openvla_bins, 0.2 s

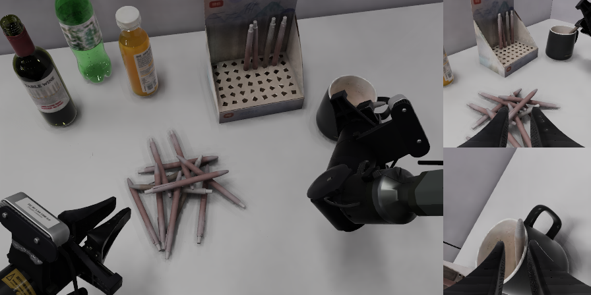R 229 -53 696, 39 -53 75, 54 79 28, 18. L -135 82 561, 56 -50 66, 80 52 -30, 18. Camera 697, 0 -50 -87

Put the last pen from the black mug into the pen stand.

133 121 139 121 126 134 44 128 128 128 128 128 128 45
